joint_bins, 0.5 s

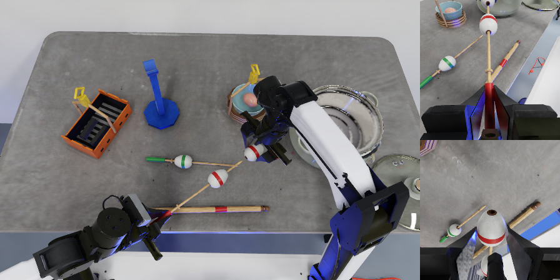R joints 24 106 100 -81 -13 76, 315 -125 150, -7 22 -97, -80 -60 -8, 41. L joints -57 37 26 -25 -4 -1, 151 96 132, 47 -64 -61, -80 -60 0, 13. Camera -6 -1 852, 45 -1 -89, 1 -100 2

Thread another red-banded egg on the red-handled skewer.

132 127 124 132 129 132 105 128 128 128 128 128 128 0
